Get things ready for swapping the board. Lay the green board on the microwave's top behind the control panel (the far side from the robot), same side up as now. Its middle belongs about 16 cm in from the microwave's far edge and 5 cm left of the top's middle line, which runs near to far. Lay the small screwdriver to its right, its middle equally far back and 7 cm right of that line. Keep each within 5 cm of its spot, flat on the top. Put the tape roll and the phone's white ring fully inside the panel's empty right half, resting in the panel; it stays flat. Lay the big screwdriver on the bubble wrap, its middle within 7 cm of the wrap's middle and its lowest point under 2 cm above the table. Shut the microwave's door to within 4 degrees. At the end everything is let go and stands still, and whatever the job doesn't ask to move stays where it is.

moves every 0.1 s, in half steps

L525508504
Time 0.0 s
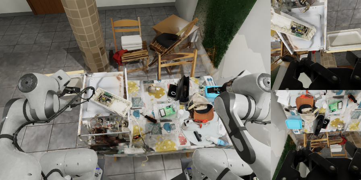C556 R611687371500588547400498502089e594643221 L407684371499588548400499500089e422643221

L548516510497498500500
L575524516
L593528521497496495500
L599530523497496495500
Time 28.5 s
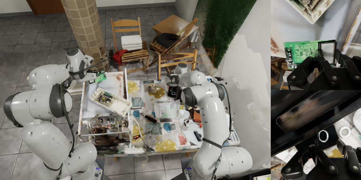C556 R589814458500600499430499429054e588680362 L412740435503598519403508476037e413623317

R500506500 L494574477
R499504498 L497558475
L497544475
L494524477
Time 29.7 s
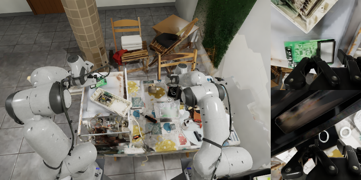C556 R588815458500600499430499429054e588681362 L412749433505598519403509477052e411625320

L501470492
L503450493
L503436493
L504430492
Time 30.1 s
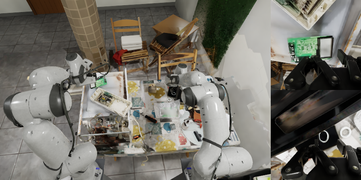C556 R588815458500600499430499429054e588681362 L411743433504598521403509477052e413623316

L504432492
L507440495
L508450497495500496500
L507462500495500496500
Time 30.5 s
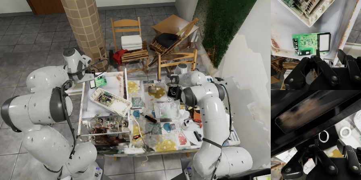C556 R588815458500600499430499429054e588681362 L411733432503598521403508477052e416620311

L508472501495500496500
L508478504495500496500
L508480504494500495500
L508480504494500495500
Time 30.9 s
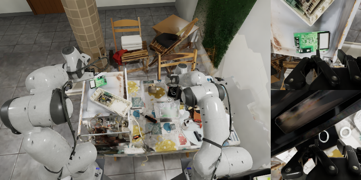C556 R588815458500600499430499429054e588681362 L411730432503598521403508477052e417620309

L508478504494502495500
L508480504495502496500
L507486503495500496500
L507492503493500497500
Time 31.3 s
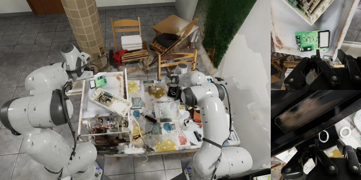C556 R588815458500600499430499428054e588681362 L411728432503598521403508477052e417619308

L507496503493500497500
L508498504495500496500
L506498505495500496500
L506498505495500496500
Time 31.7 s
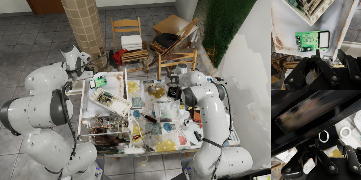C556 R589815458500600499430500428054e588681362 L411727431503598521403508477052e417619308

L506500505495500496500
L505502507
L503506508
L500508507
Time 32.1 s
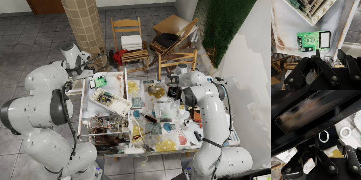C556 R589815458500600499430500428054e588681362 L412726432505598519403509477052e417619309

L499506506
L500504503
hold
hold
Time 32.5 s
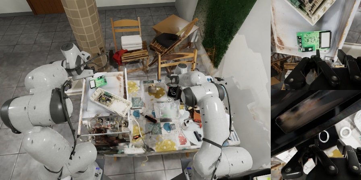C556 R589815458500600499430500428054e588681362 L412727432505598518403509477052e416620310

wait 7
R500516503500494500500
R501532504500490500500
R502548506500486500500
R501562509500484500500
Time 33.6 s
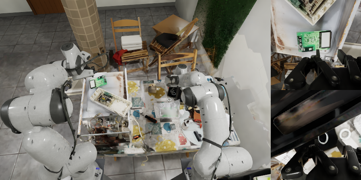C556 R589817457501600498433499426054e588682362 L412727432505598518403509477052e416620310

R502564513502488499500
R501560519503492500500
R500552524506496501500
R499544527506496501500
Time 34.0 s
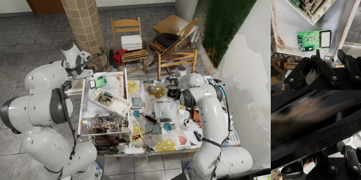C556 R589822455501600496435498424054e588686362 L412727432505598518403509477052e416620310

R499540527506496501500
R498536526506498501500
R500532524
R499526523
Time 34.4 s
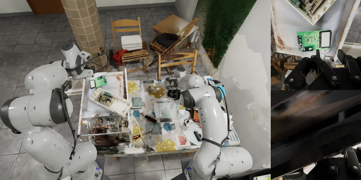C556 R589825456502600497436498423054e588688363 L412727432505598518403509477052e416620310

R500522522
R500520522
R500520522504498502460
R500520522504498502460
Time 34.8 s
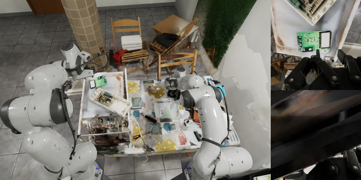C556 R589825457502600497436499423047e588689363 L412727432505598518403509477052e416620309

R499520520504500502460
R495522511502500503460
R491524501501500502467
R497524495500500500477
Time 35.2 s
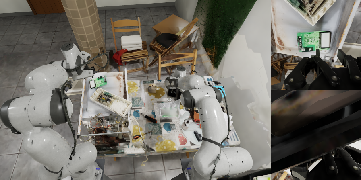C556 R588825460500600499436500423009e589690363 L412727432505598518403509477052e417620309

R501524492500500500487
R507524493
R506524491
R506524491
R506524491
R506524491
R506524491
R506524491
R506524491
R506500491
R506476491
R505440489
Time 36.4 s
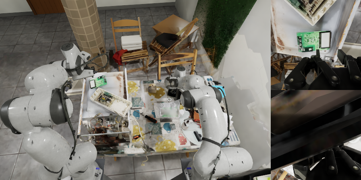C556 R588825460500600499436500423000e589691363 L412727432505598518403509477052e417620309

R503404491
R493370483
R483346473
R464338452
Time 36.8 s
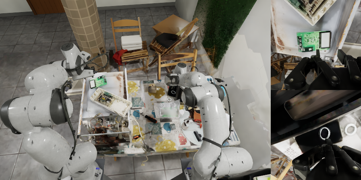C556 R587813463500600503437502422000e589682362 L412727432505598518403509477052e417620309

R468374444492502499500
R458376432491502497500
R451376427491504497500
R443364422491504497500
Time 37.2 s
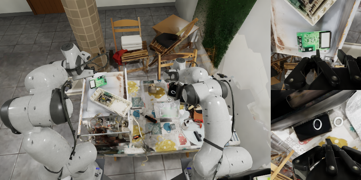C556 R580800461499600503438502422000e587670359 L412727432505598518403509477052e417620309

R440354420491506497500
R461382430492506496500
R464384428493506497500
R474400431493506497500
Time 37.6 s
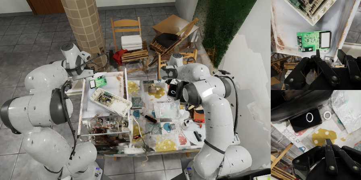C556 R570783456499600502438501421000e583658352 L412727432505598518403509477052e417620309

R478406433492506496500
R488426440492506496500
R496446449493506497500
R506462457493506497500
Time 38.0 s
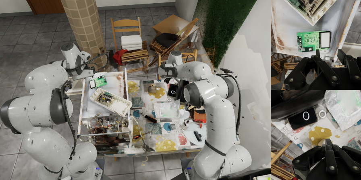C556 R566776453499600502438501421000e582652349 L412727432505598518403509477052e417620309

R511472460493506497500
R511474463493506497500
R510472466495506496500
R509472472496506498500
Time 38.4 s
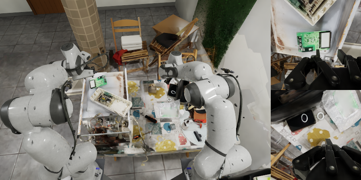C556 R567775451500600500437500422000e582650348 L412727432505598518403509477052e417620309

R508474480
R505482487
R501492494
hold
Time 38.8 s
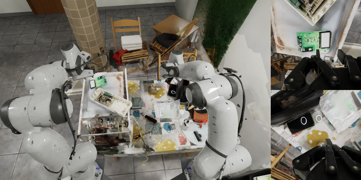C556 R568772448500600499436499423000e582647345 L412727432505598518403509477052e417620309

R498506504
R499508506
R499506508
R500506510
R499506508
R499506508
R499506508
R499504508
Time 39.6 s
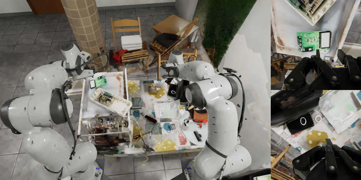C556 R568772447501600498436499423000e582647345 L412727432505598518403509477052e417620309

R499504508
R499502508
R499502508
R499500506
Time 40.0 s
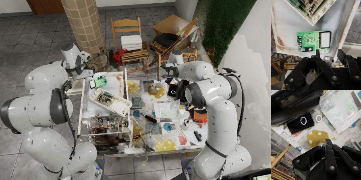C556 R568772448501600499436499423000e582648346 L412727432505598518403509477052e417620309

hold
hold
R516514509500500500514
R531528517500500500510
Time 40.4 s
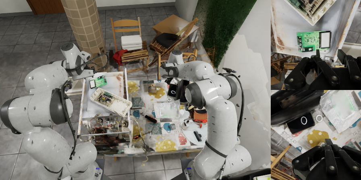C556 R568773449501600499436500423007e582648346 L412727432505598518403509477052e417620309

R550544526500498500526
R563558534501498502517
R561558535501496502515
R557564536501496502527
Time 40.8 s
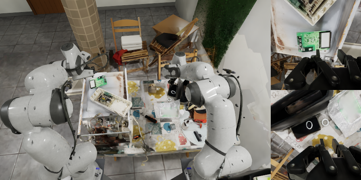C556 R576779452502600499435500424029e584653350 L412727432505598518403509477052e417620309

R550568536501496502520
R541566535501496502518
R535576532502496503515
R531582530501494504507
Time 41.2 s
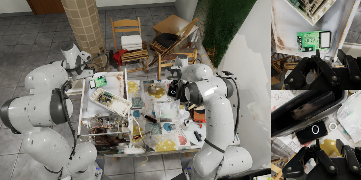C556 R585791456503600498435501424052e587662355 L412727432505598518403509477052e417620309

R527582528501494504506
R519584523501496504500
R509580520502496506500
R500572517502496506500
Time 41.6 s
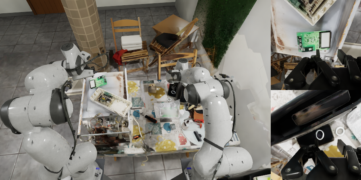C556 R589803458503600498435501424055e589671359 L412727432505598518403509477052e417620309

R496562515502496506500
R495540513502496506500
R494532512502496506500
R492526510502496506500
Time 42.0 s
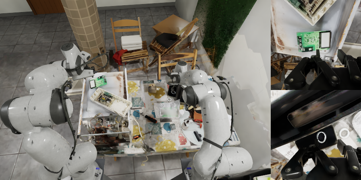C556 R590810459504600498435501424055e589678361 L412727432505598518403509477052e417620309

R493524507502498506500
R493522505502498506500
R493522505502498506500
R493522505502498506500
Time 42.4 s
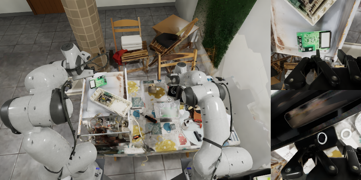C556 R590813459504600498436501423055e589680362 L412727432505598518403509477052e417620309

R493522505502498506500
R493518505500498507500
R493512505500498507500
R493506505500498507500
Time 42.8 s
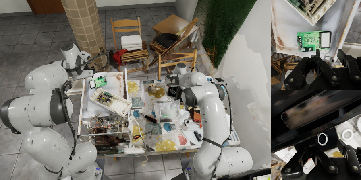C556 R590816459504600499436501423055e589682362 L412727432505598518403509477052e417620309

R494502502500498507500
R494500502500498507500
R496500501
hold
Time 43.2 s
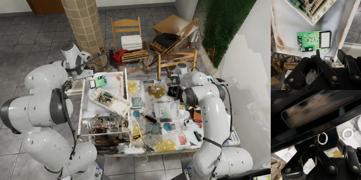C556 R589816460501600499436500423055e590683362 L412727432505598518403509477052e417620309

hold
R496500498
R496500498
hold
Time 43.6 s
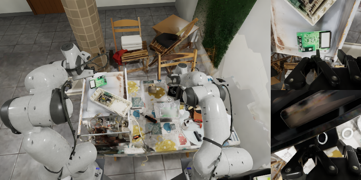C556 R589816460500600499436499423055e591683362 L412727432505598518403509477052e417620309

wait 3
R501516504500498497500
R501532512500496497500
R501546519500494497500
R500554524502492499500
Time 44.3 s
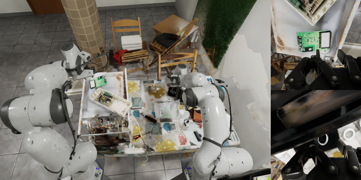C556 R589819460500600499437499422055e591686363 L412727432505598518403509477052e417620309

R500552522500494497500
R503546518
R502534513
R502526510
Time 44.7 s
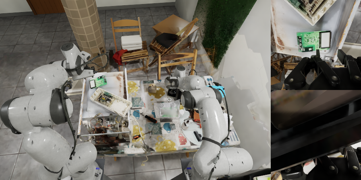C556 R588826462500600500439500421055e590694363 L412727432505598518403509477052e417620309

R503520508
R505516507
R504514502
R506514498
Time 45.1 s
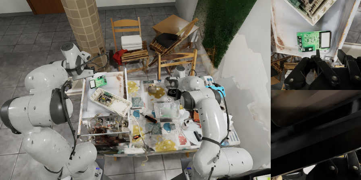C556 R588827463500600500439500421055e590696363 L412727432505598518403509477052e417620309

R505514497
R507514495
R507514495496498498460
R507514495496498498460
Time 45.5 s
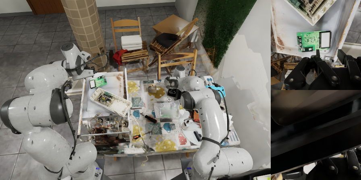C556 R588827463500600500439500421048e591696363 L412727432505598518403509477052e417620309

R507514495497500500460
R506518491496500498460
R505518489496500498464
R505518489497500500464
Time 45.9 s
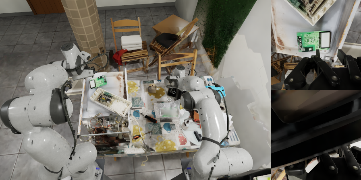C556 R588827464500600500439500421037e591696363 L412727432505598518403509477052e417620309

R505518489499500498464
R506518488
R505518489
R505518489
R506518488
R505494489
R505472489
R505436489
R504400488
R493366483
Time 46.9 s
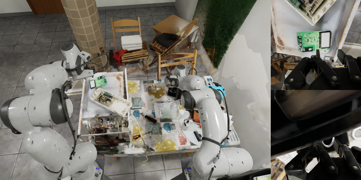C556 R588824465500600501439500421037e591695363 L412727432505598518403509477052e417620309

R483346473
R464338455493498497490
R448340436493498497490
R458380436492500496490
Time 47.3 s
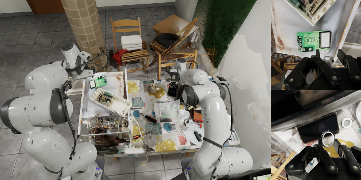C556 R583803465499600502440501420037e589678361 L412727432505598518403509477052e417620309

R454384430492502496490
R452384428494504495490
R447374427495506496490
R443362425495506496490
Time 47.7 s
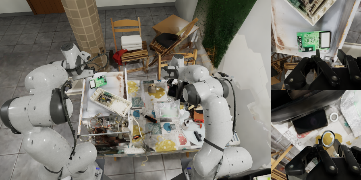C556 R574790461499600501441500419037e586665357 L412727432505598518403509477052e417620309

R451370429495506496490
R463386433497504495490
R483420444497504495490
R498450452495506493490
